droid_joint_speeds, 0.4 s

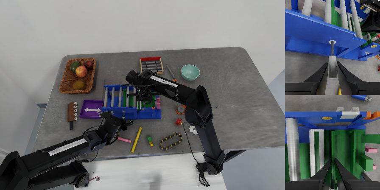R joints 42 123 108 -63 9 45, 363 -16 96, 25 -2 -97, -6 -100 1, 5. L joints -51 63 27 -4 -19 -49, 241 104 103, 70 -33 -64, -5 -91 41, 14. Camera -134 23 865, 57 -4 -82, -8 -100 -1

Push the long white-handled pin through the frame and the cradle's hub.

[0.00, 0.00, 0.00, 0.00, 0.00, 0.00, 1.00, 0.09, 0.08, 0.04, 0.07, 0.07, 0.06, 1.00]
